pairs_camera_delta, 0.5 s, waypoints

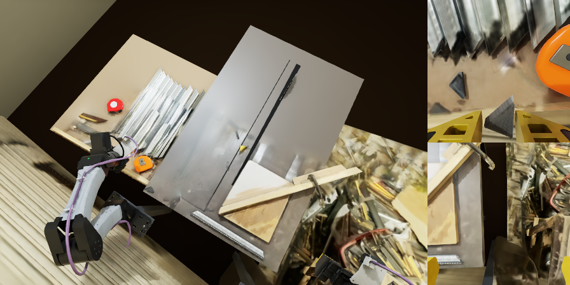R 352 348 650, 24 -13 96, 85 51 -14, 93. L -383 59 986, -5 -4 100, 71 70 6, 21. Camera 1017, 0 -25 -97

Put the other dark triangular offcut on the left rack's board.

R: position x=+0 y=+0 z=+0 grip=+1 | L: position x=-16 y=-8 z=+43 rotation rx=-11.5 ry=+1.5 rz=-3.5 grip=-2
